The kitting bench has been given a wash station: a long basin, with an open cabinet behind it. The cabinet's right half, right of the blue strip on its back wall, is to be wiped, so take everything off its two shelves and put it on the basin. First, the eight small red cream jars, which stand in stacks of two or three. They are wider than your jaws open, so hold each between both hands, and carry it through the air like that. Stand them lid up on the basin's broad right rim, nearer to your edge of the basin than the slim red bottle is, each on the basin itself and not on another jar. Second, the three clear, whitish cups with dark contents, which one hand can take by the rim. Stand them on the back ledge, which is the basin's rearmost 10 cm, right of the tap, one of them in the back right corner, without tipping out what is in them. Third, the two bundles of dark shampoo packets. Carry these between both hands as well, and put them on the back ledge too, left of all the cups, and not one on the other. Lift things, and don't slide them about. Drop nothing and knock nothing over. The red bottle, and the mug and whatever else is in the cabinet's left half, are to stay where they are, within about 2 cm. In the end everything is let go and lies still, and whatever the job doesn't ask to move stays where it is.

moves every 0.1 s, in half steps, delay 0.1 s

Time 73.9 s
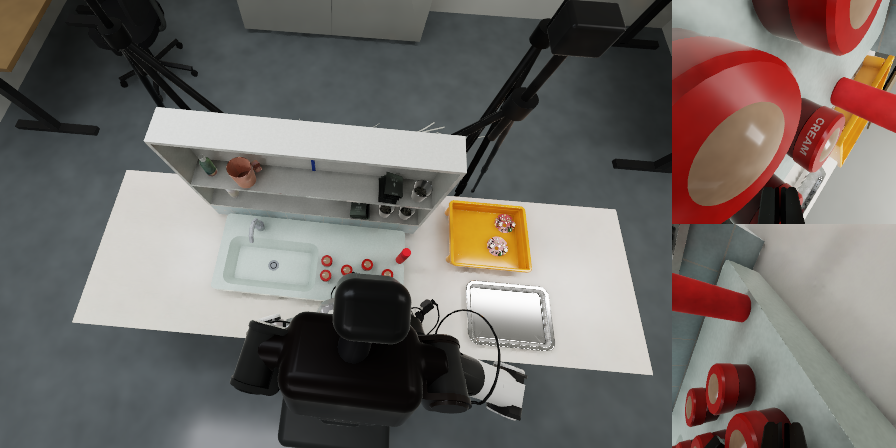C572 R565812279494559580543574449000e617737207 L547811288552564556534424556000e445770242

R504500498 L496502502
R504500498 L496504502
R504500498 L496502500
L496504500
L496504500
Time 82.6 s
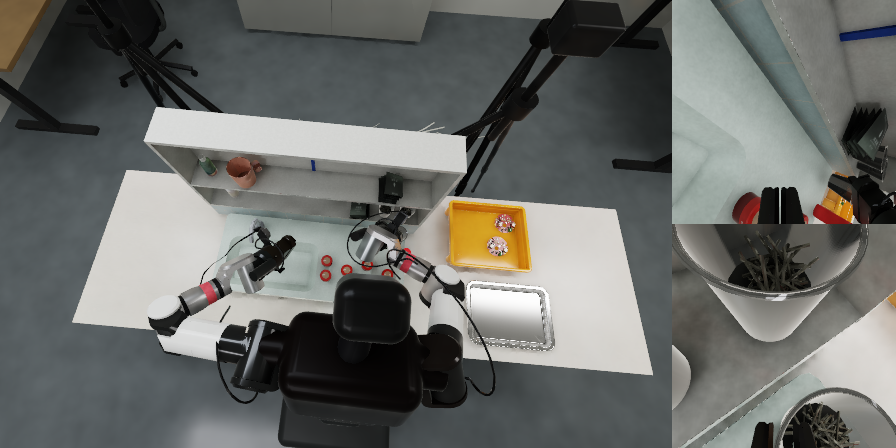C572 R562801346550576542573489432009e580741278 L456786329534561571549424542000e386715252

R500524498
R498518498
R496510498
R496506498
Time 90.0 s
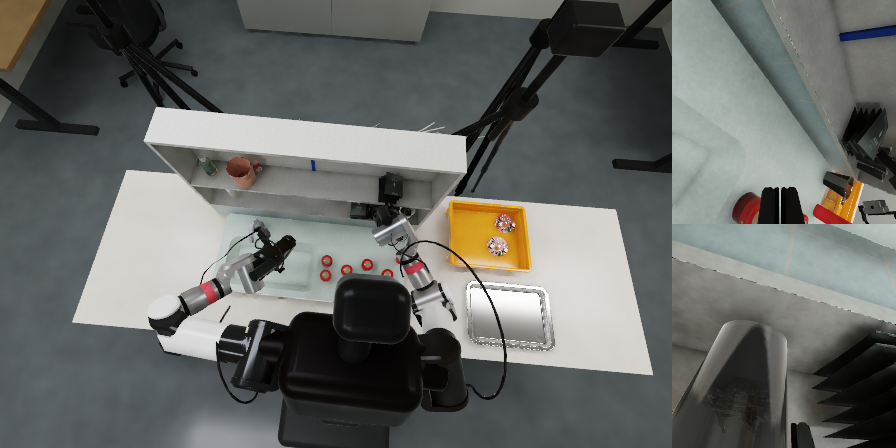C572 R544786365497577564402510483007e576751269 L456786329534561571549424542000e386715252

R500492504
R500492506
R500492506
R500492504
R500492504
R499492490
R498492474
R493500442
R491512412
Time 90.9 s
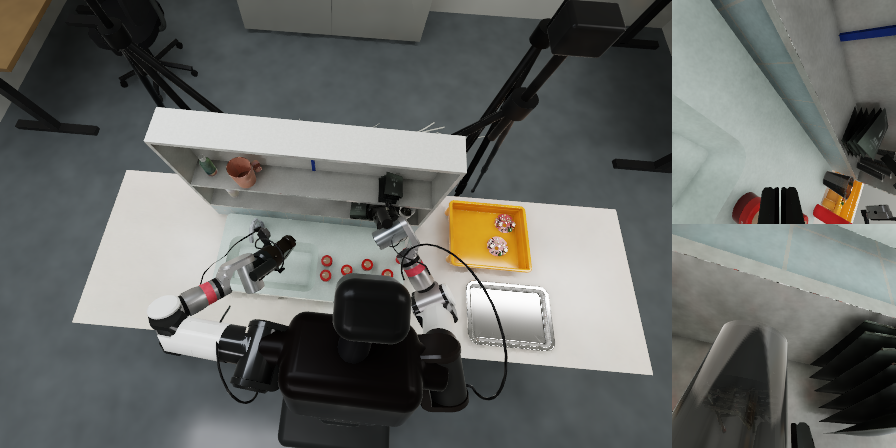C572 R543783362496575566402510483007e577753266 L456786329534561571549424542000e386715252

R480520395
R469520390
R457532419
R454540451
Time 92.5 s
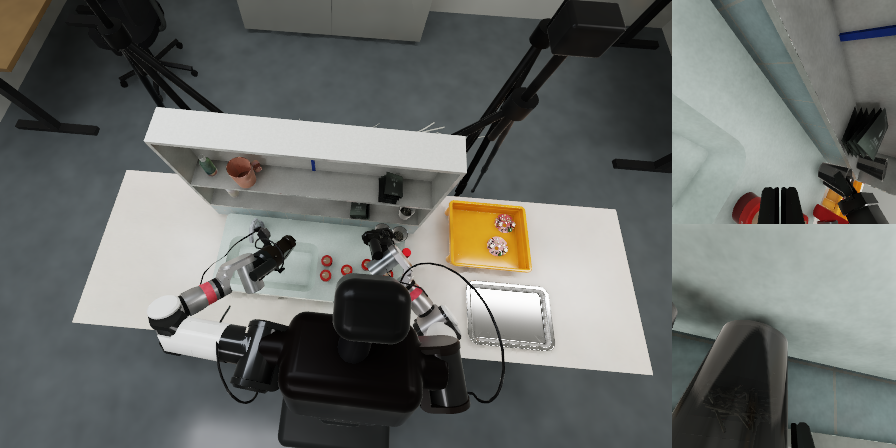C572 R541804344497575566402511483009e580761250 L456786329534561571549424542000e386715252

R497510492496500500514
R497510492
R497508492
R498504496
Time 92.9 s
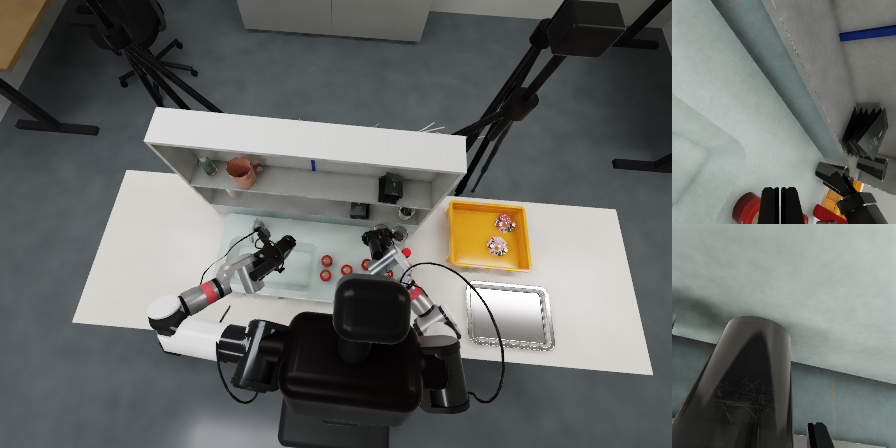C572 R540805344497576565402511483025e580761250 L456786329534561571549424542000e386715252

R500504498
hold
hold
hold
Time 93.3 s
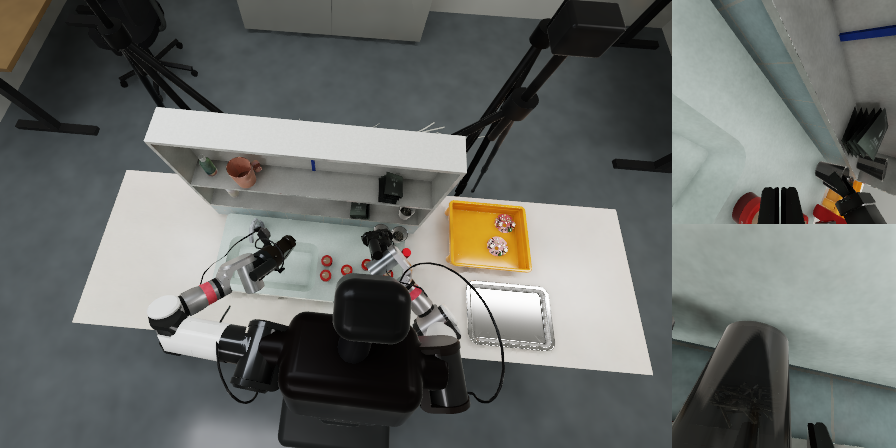C572 R540805343497576565402510483025e580761250 L456786329534561571549424542000e386715252

hold
R499484492
R501470484
R504442476502504500500
R509424467502508500500
R524412496508520499500
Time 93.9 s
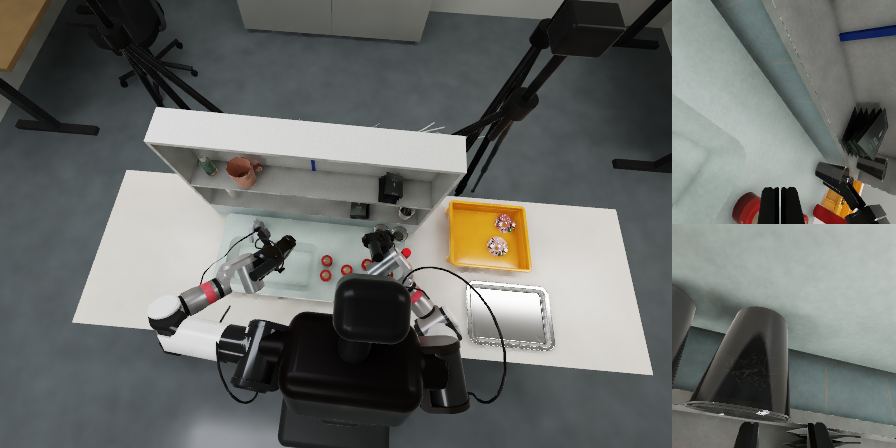C572 R540797339498577564402510484025e581761250 L456786329534561571549424542000e386715252

R544414523510532497500
R560416551514542499500
R574422570520548498500
R572462577518542497500
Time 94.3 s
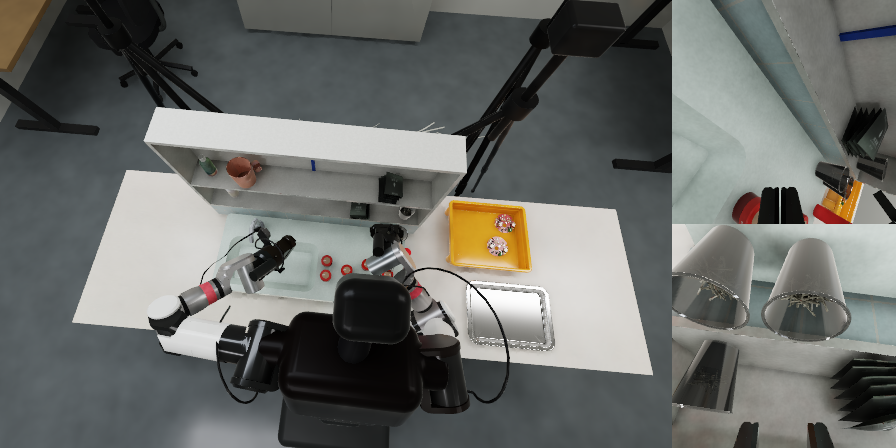C572 R551780345516571568401512511025e578760255 L456786329534561571549424542000e386715252

R560494575516534499500
R542514555510522499500
R523516538506512500500
R510510519
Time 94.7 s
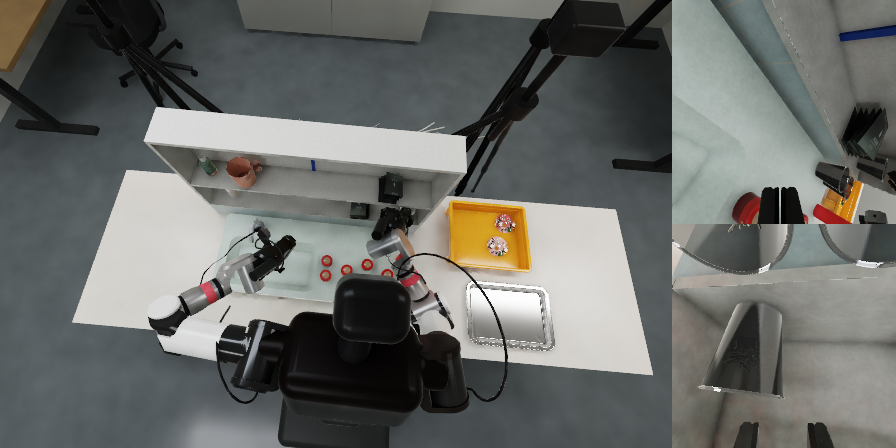C572 R562780357531565570406510533025e574757261 L456786329534561571549424542000e386715252

R502500506
R500496502
R500496502
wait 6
R505508510
R511516517
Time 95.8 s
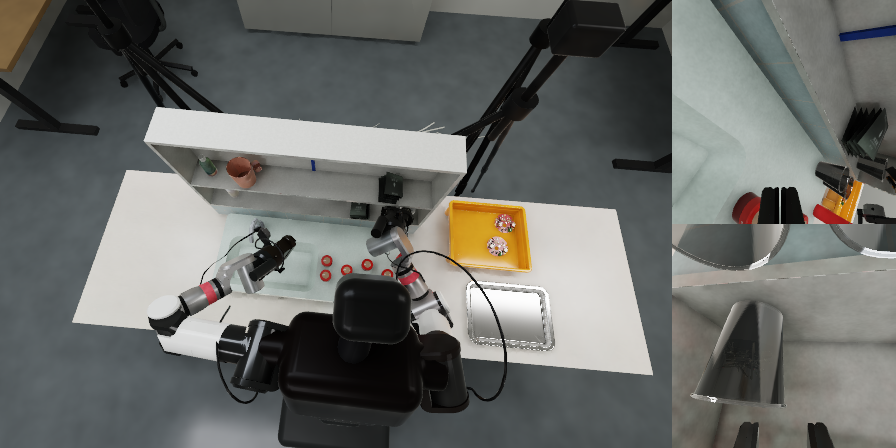C572 R562780359532564570407510534025e574757262 L456786329534561571549424542000e386715252

R518524521
R520526524
R518522523
R516518519
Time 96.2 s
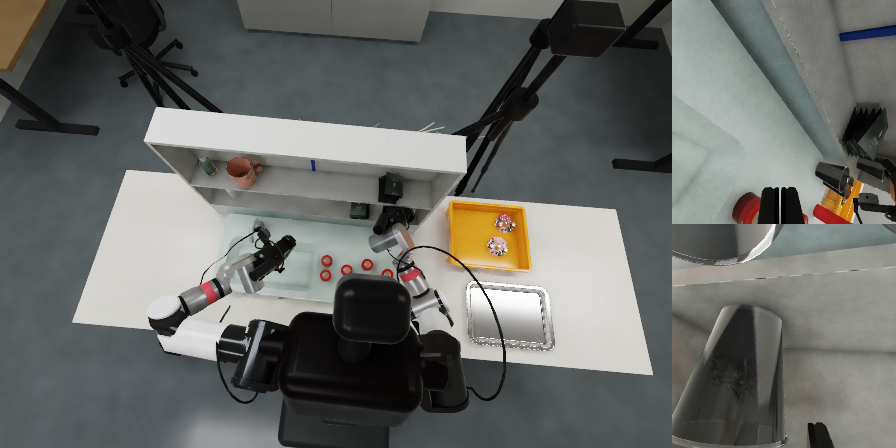C572 R565785364532564570407510534025e574756264 L456786329534561571549424542000e386715252

R511514515
R509512509
R506506504498500498475
R504504502498500498475
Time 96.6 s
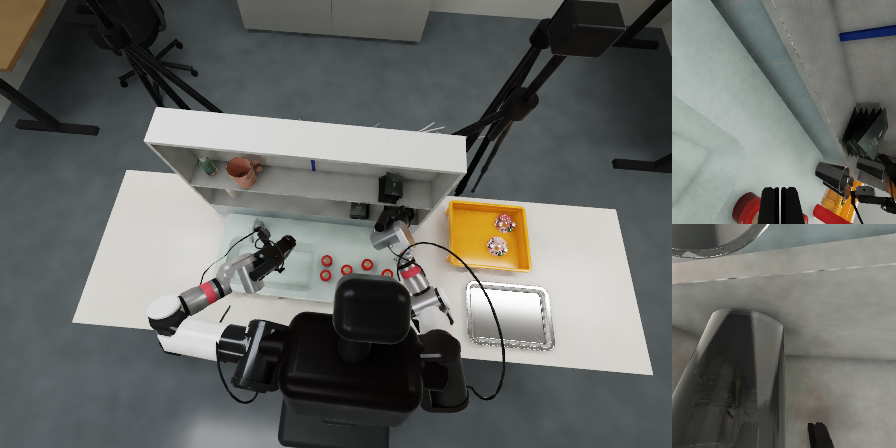C572 R567787367532564570407510534019e574755265 L456786329534561571549424542000e386715252

R504502500500500500488
R502504498500500500494
R502504498498500500494
R504502498498500500494
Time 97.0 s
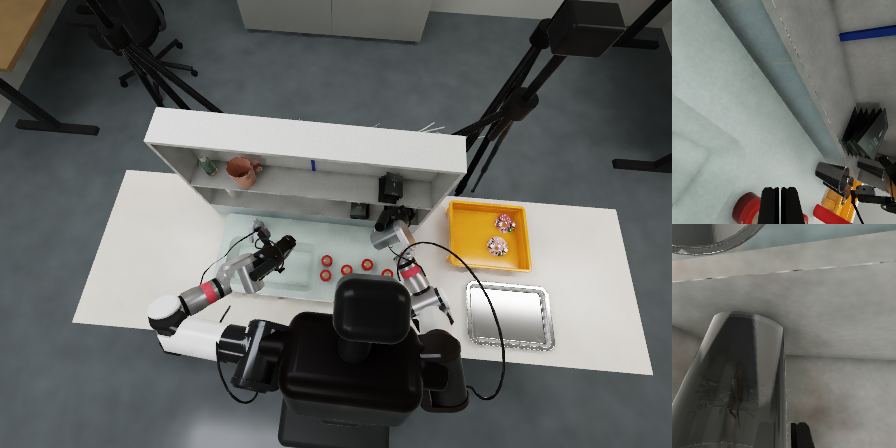C572 R567787367532564570407510534007e574755265 L456786329534561571549424542000e386715252

R504496498
R502488498
R500482500
R500478502
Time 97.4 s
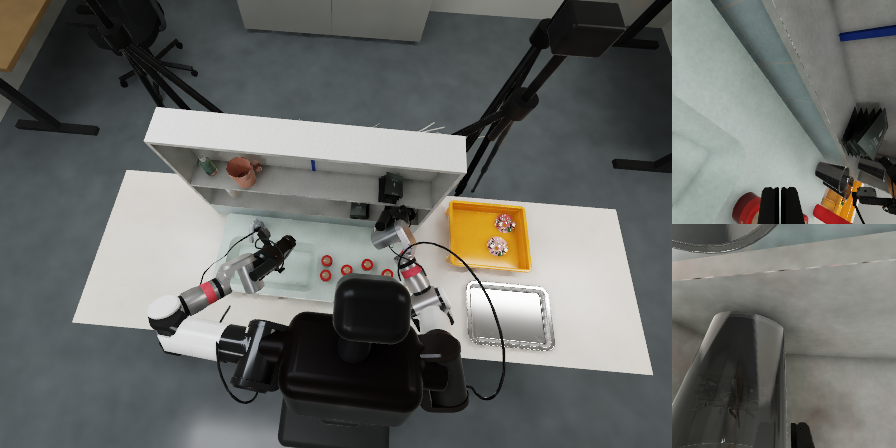C572 R567786367533564569407510534007e574754265 L456786329534561571549424542000e386715252

R500486502
R500494502
hold
hold
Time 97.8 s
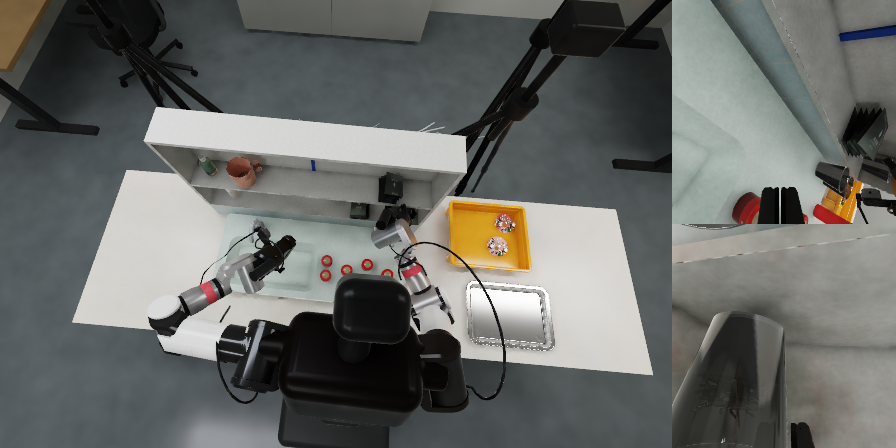C572 R567784367532564569407510534007e574754265 L456786329534561571549424542000e386715252

R497498484
R495498468
R496502452
R496502444
R478488448500496498494
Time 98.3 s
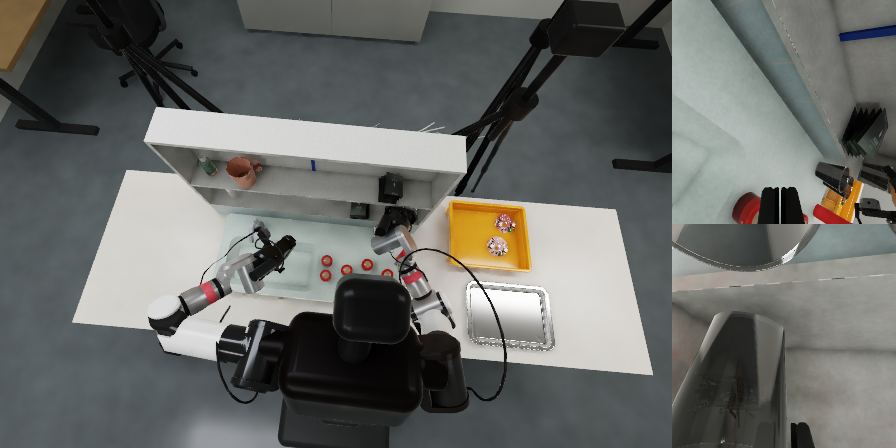C572 R566783360532564570407510534007e576757261 L456786329534561571549424542000e386715252

R464474453500494498494
R438456451502474500494
R417448442500456502494
R415452441500444500494
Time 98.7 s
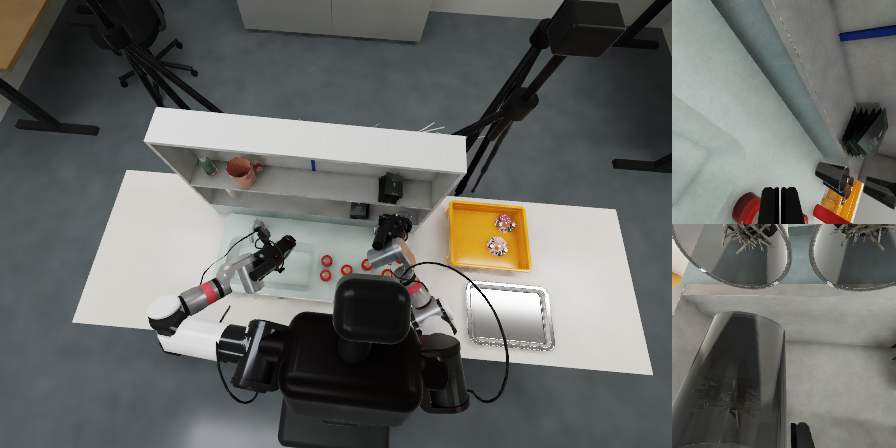C572 R556776349523564573403511521007e578759256 L456786329534561571549424542000e386715252

R415456447500436500494
R420470454500434500494
R423480460502434500494
R432504473500440500494e533492485
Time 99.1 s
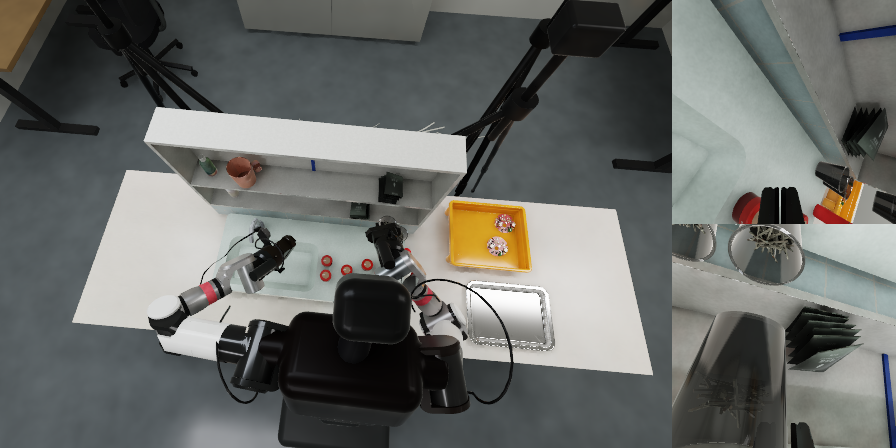C572 R538768339486564576404511474007e586758252 L456786329534561571549424542000e386715252

R441520485500446500494e523492492
R448550498498444502494
R454572506498440500494
R467598515498450500494
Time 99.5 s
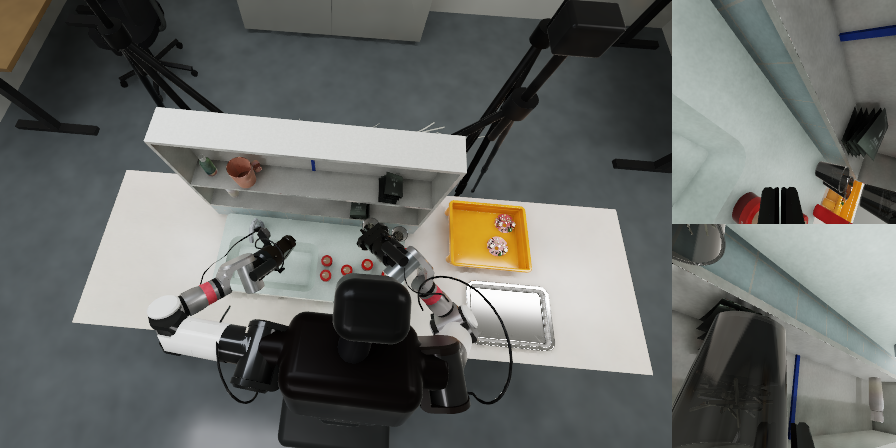C572 R524775336454564562425510434007e593755251 L456786329534561571549424542000e386715252

R474612522500460500494
R485606515498480498494e479510508
R491590513e465524495
R488562503
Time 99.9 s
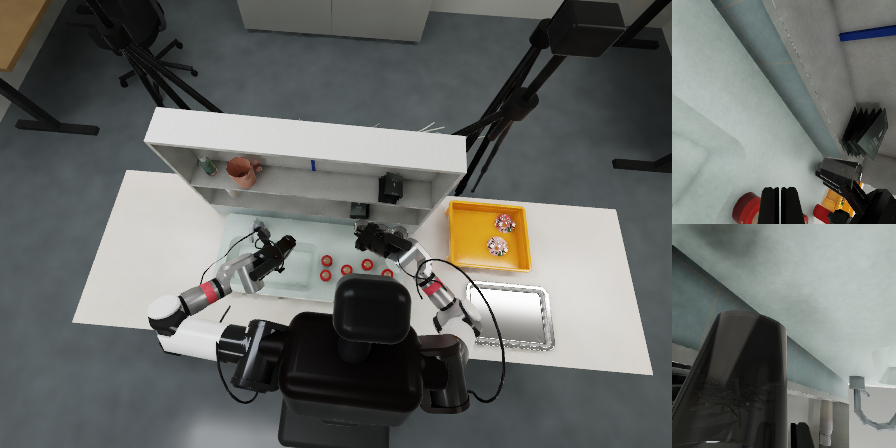C572 R520796340442564550443511419006e595753254 L456786329534561571549424542000e386715252

R496542498
R498524498
R498518496
R498510498
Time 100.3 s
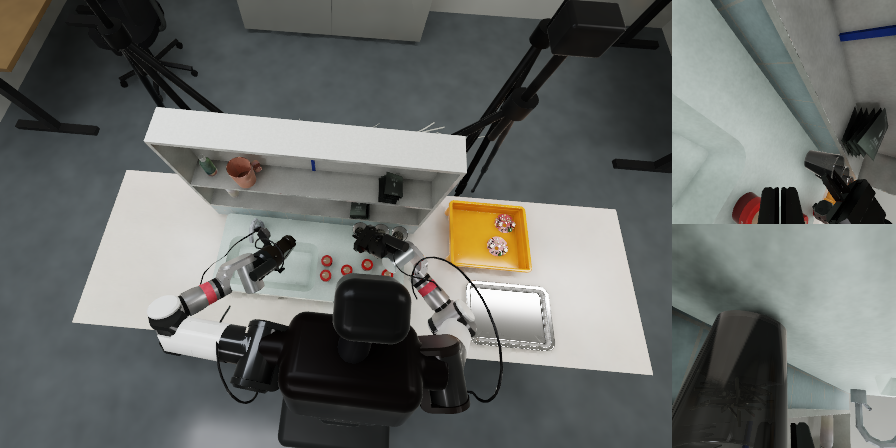C572 R519804340442564550443511419006e591755253 L456786329534561571549424542000e386715252

R498504498
R498502498500500502521
R498502498500500502520
R498502498500500500515
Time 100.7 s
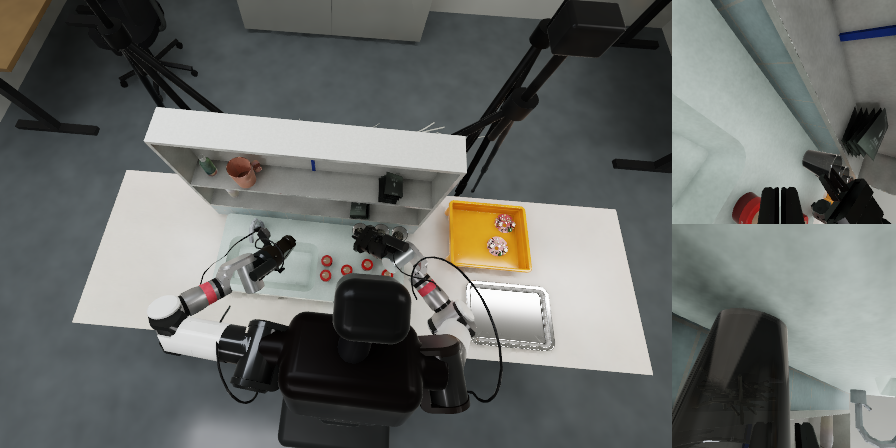C572 R519804340441564550443510419017e591755253 L456786329534561571549424542000e386715252

hold
hold
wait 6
R507486493
R515472487
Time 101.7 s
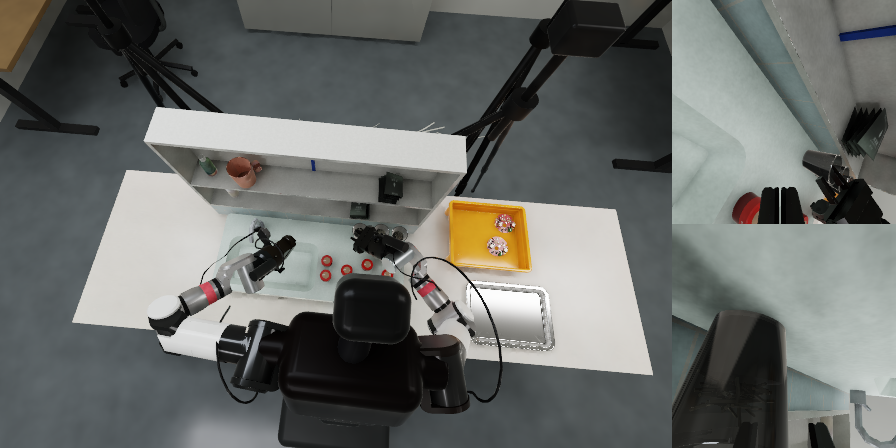C572 R518804339441564549443510419026e592755253 L456786329534561571549424542000e386715252

R525462486
R527458484
R519472490 L514492505500504504500
R512488497502498498500 L529482510502506506500
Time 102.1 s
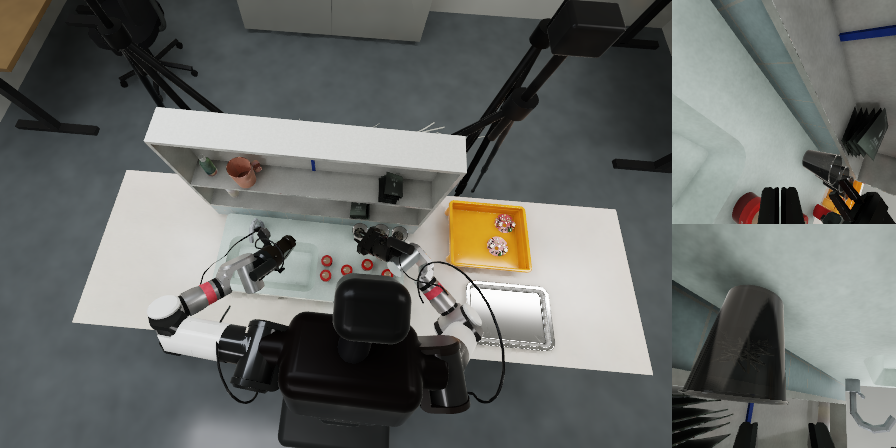C572 R522796336441564549443510419026e596754250 L457786329534562571549424542000e387715252

R506494498 L541472513504510506500
R504492500504498498500 L545474512504510506500
R502488500504498498500 L551470516507514507500
R502486500506496496500 L558466517507518509500
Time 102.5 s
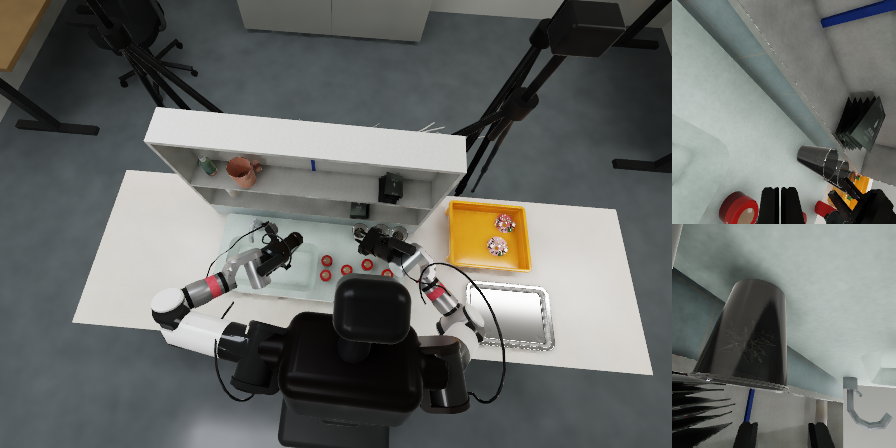C572 R522795335441564549444512418026e597753250 L464782331536562570556426537000e389715258

R494478498509492493474 L576458524511526515500
R488470497513490491474 L593452529518532521500
R478450500525480482487 L609448535522538522500e554534574
R474438500532472475500 L617448539524544526500
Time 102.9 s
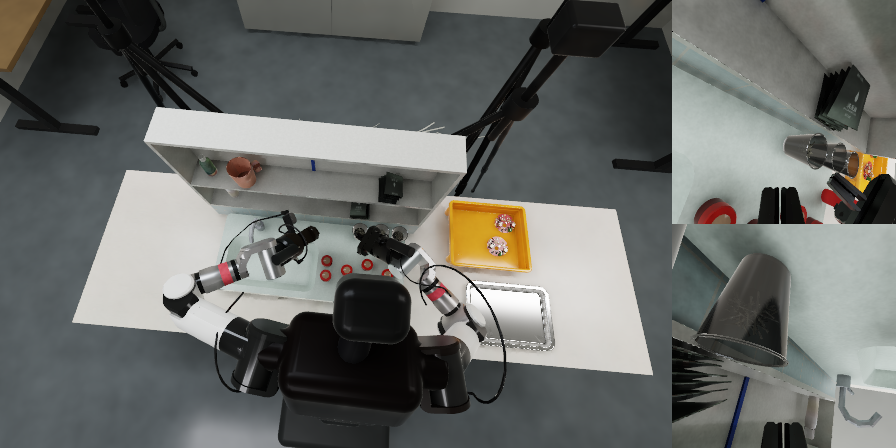C572 R520790335441563551451522416000e598752251 L480774336541560568572432517000e395718270

R482428503538468473500e510482521 L605452534522540522500
R496430504540468471500e518478519 L591456529520534521500
R517430507546466468500 L576460524520530519500
R531432508547462464500 L570460521517528515500
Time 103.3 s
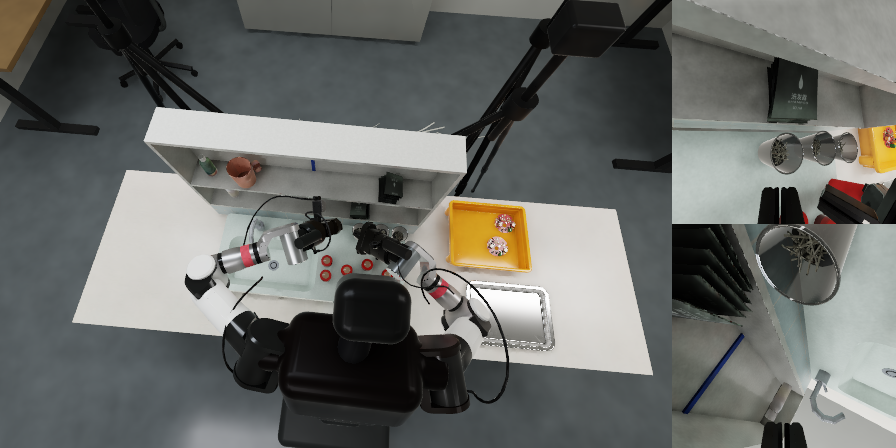C572 R518776335442560554478553418000e602747255 L500765343550558565583446485000e407721284

R541438507547464460500 L560462517515522515500e547500536
R545440506549464460500 L553462516515520513500e545500533
R548448504547464460500 L551462512513520509500
R553452508547464458500e549434486 L545464512513518509500
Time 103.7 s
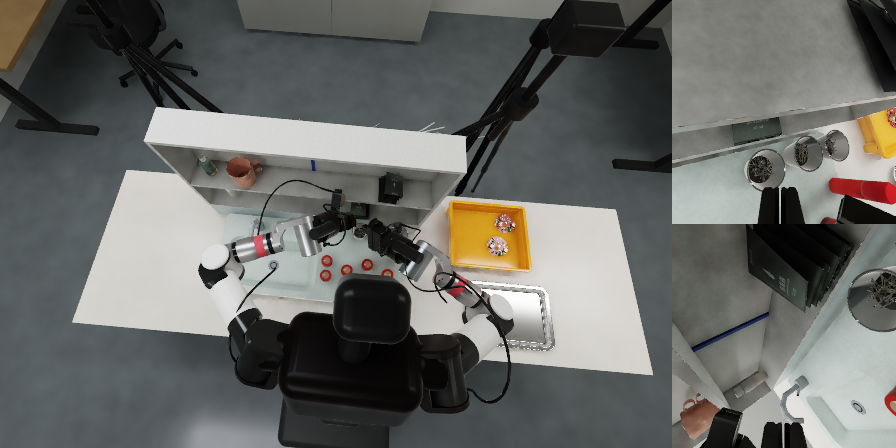C572 R526763336443557559518579442000e613734256 L512757346555556562584457465000e417720292

R555454508547466458500e545432482 L545464510513516509500
R559456509547468460500 L543464511511514509500
R563458509545468456500 L543462509511514509500
R565458511545468454500 L543462509511514509500
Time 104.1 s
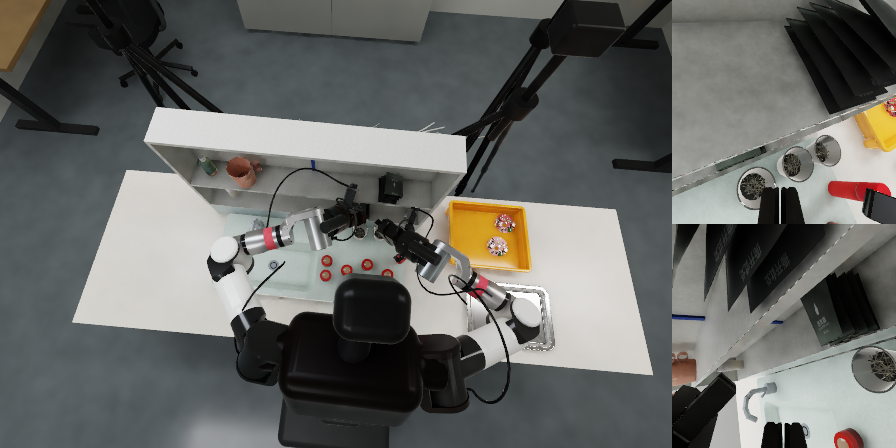C572 R537754337444553564554582481000e622718253 L520750348558555561581467452000e424716297

R568454519547468454500 L543460509511514507500
R576456524545472456500 L543458511511512507500
R573462532539478463500 L539462509508510505500
R565470537530482468500 L537466507506508504500
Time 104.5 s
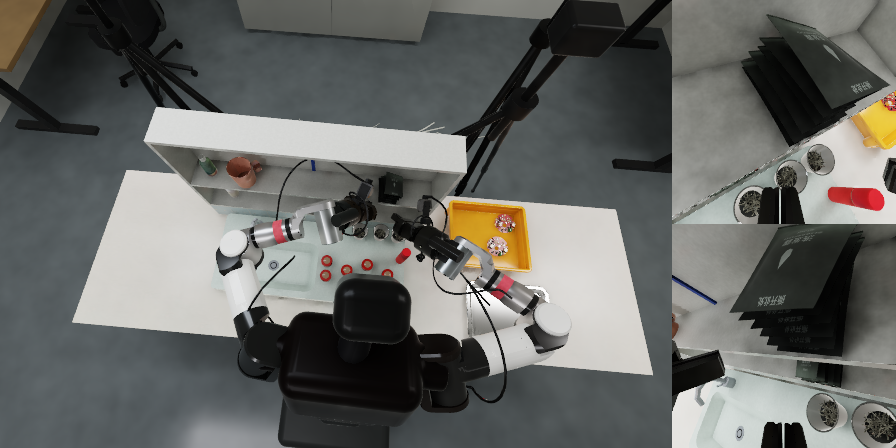C572 R550745341445549567578560521000e628700249 L529742350560554559578475443000e432712301

R538480525517490483500 L520484504
R522486526511496491500 L510494501
R514498527509496491500e499520508 L504498502
R507498517506498496500e498518506 L504496502
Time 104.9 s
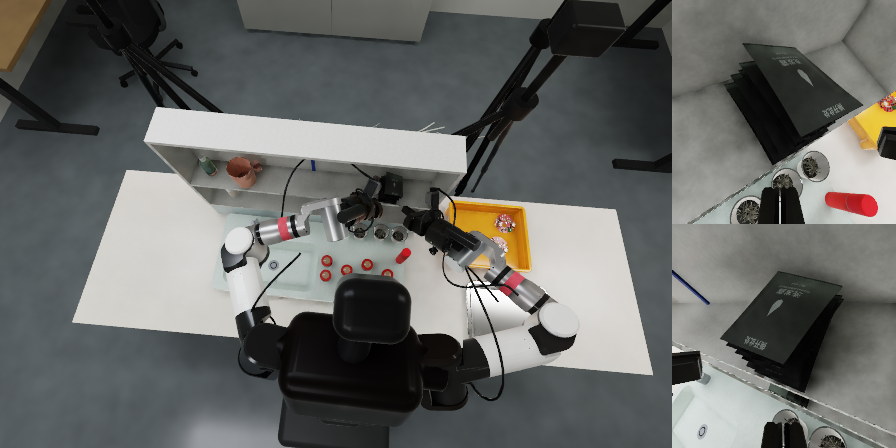C572 R558742346446547569583545534000e628694248 L532739351561553559577477440000e436710302

R504500506
hold
R502496504
R500496502
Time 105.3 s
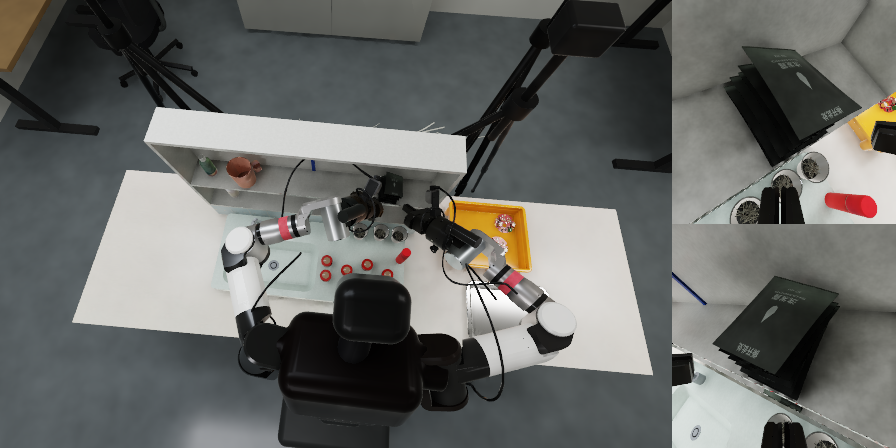C572 R558742347446547570583544534000e627696249 L533739352561553559577477440000e436710302

R500496502
hold
hold
R501502518 L501506516
R503508534 L503510532500502502500
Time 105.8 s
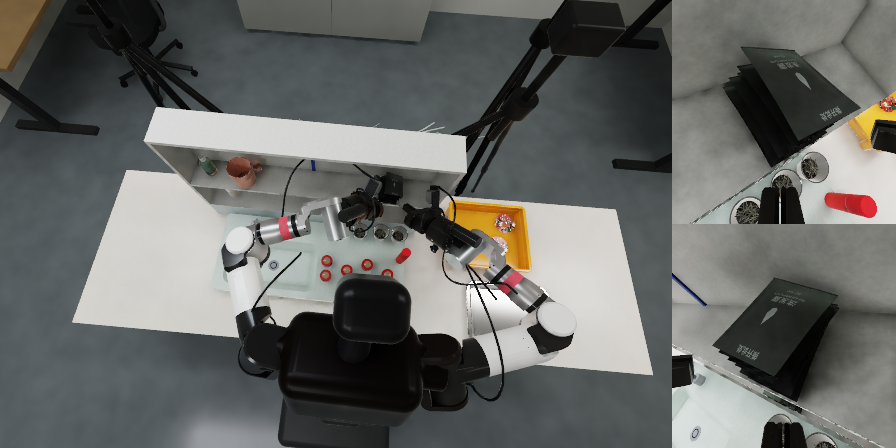C572 R558742348446547570583544535000e627697250 L533739352561553559577478440000e437710302

R504512546 L506512546
R504512552 L508512554
R504512554 L508514554
R502514554 L508512552
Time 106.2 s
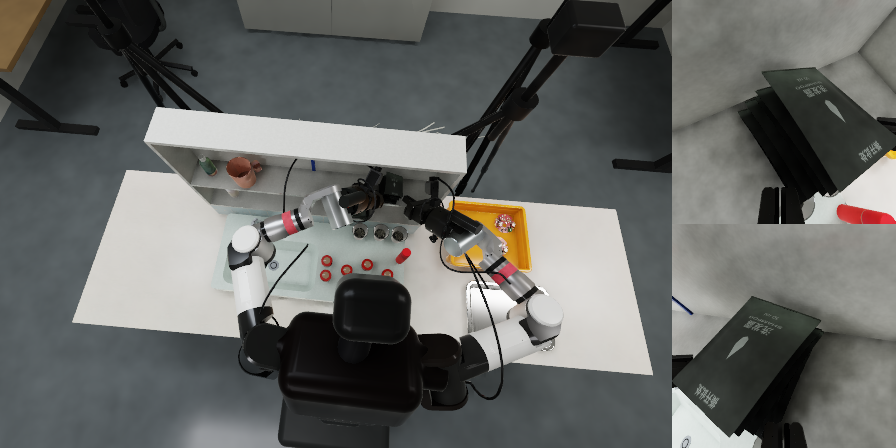C572 R560745358446547570583544535000e625703255 L534741362561554558577479439000e441711303

R495508535 L513508533
R487502515 L517502513
R486502505 L520500500
R486504503 L518500499
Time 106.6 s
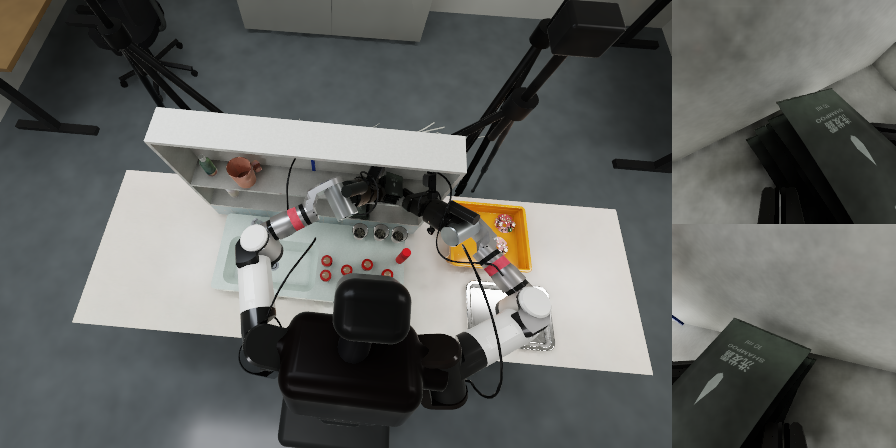C572 R558746364446547570583544535000e622707260 L536743367561554558577478440000e446711304

R490502501 L512500499
R490502499 L510498495
R490490497 L507486493
R490478497 L507474493
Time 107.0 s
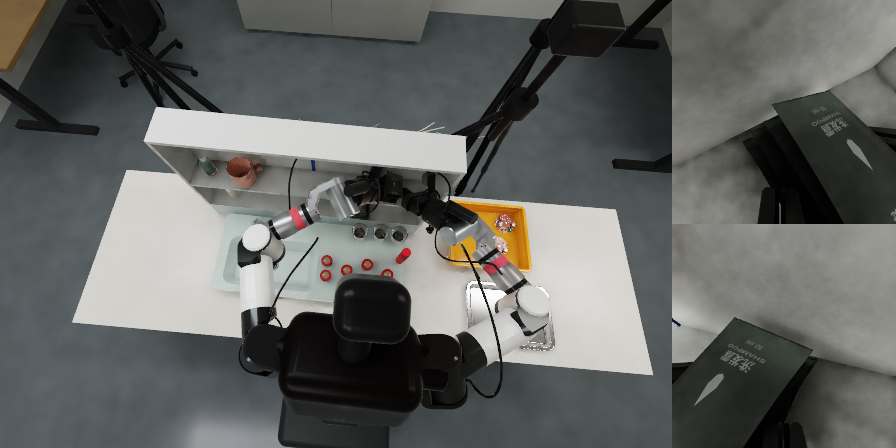C572 R558746364447547570583544534000e621707261 L537743368560554559577479440000e447711304

R492480497 L510478495
R492490499 L510488495e502506500
R492498497 L508494495
R492498497 L510496495
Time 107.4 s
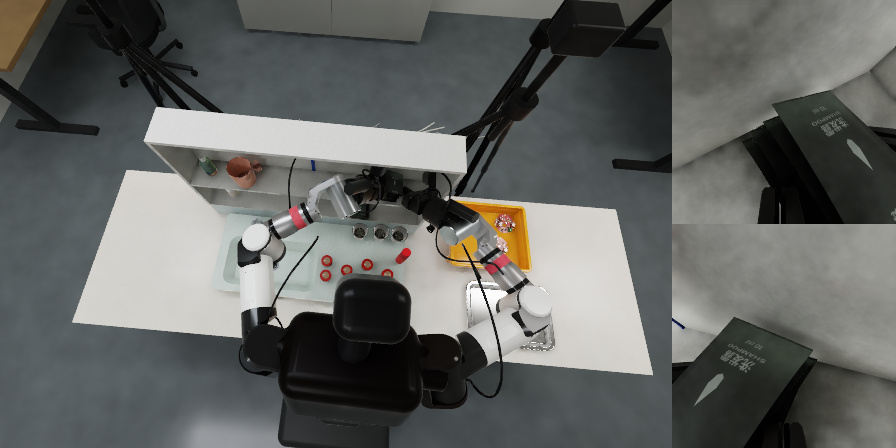C572 R558743364447547570583543534000e622706261 L537740368560554559577479440000e447710304

R492498497 L510496495
R492498497 L510496495
R492498497 L510496495
R492498497 L510496495
R492498497 L508496495
R492498497 L508496495
R492498497 L508496495
R492498497 L508496495
R492498497 L508496495
R490498481 L506496477
R489498463 L505496461
R484500429 L500498428
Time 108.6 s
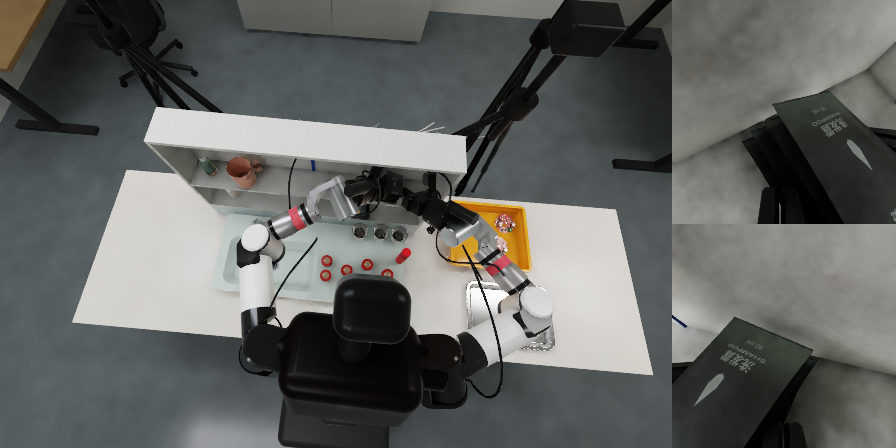C572 R558743362447547570583544534000e623704259 L537740366560554559578479441000e446710304

R482500401 L498498400
R473504388 L486502381
R476504428 L490502425
R469504418 L488502419e469524488
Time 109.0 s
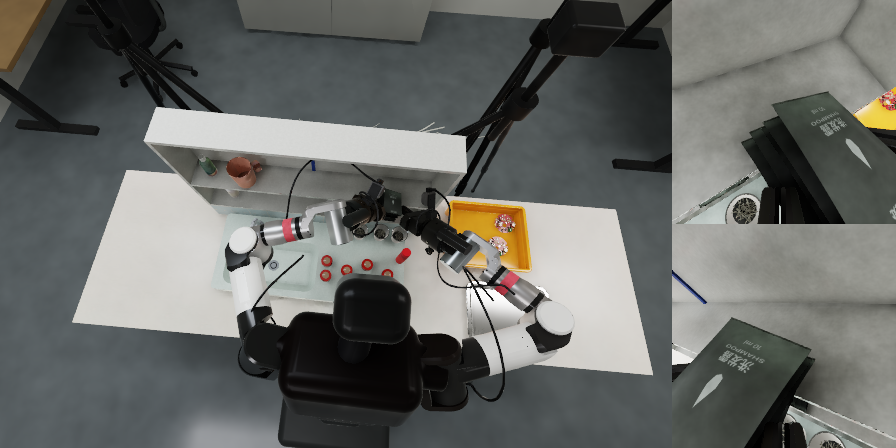C572 R555744345447548570584544533000e627698249 L534740348560554559578479441000e437712302

R441508414 L457508415e444528478
R417520418 L432520421
R394530454500494504500 L408534455500498496500
R378544480500490504500 L394546476502494498500
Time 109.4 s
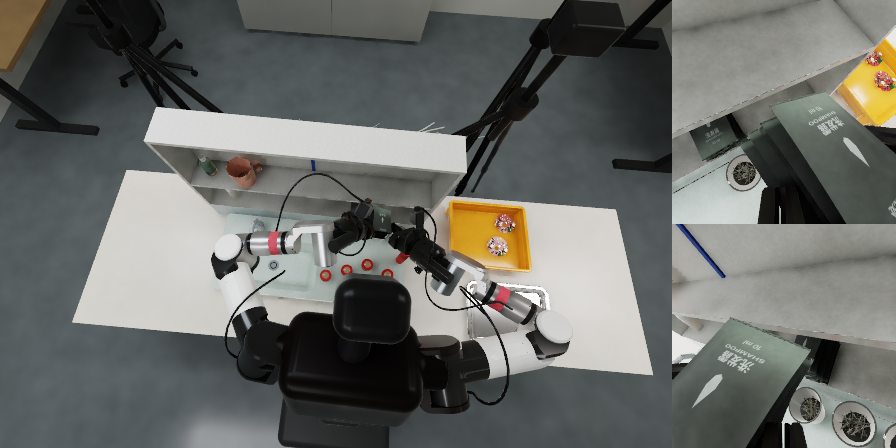C572 R544747331448548570584542534000e628707245 L522744334560554559577479440000e424716297

R380558477500486504500e439640541 L393564472500490498500
R389568467500486504500e435622519 L403574462500490498500
R390572475498484504500 L403578470498488500500
R385570491498482502500 L398576482498486500500e427502416
